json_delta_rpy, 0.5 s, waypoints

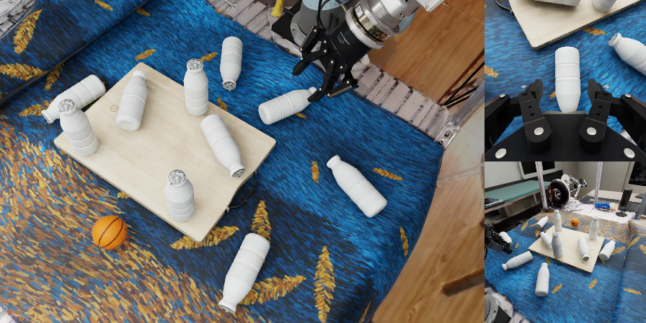R 236 96 107, 37 -33 -87, -41 -90 17, 63. Camera 783 312 765, -42 -27 -87, -62 79 6

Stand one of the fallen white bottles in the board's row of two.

{"arm": {"position": {"x": -13.6, "y": -2.3, "z": -18.8}, "rotation": {"roll": -0.3, "pitch": -0.4, "yaw": 0.4}}}
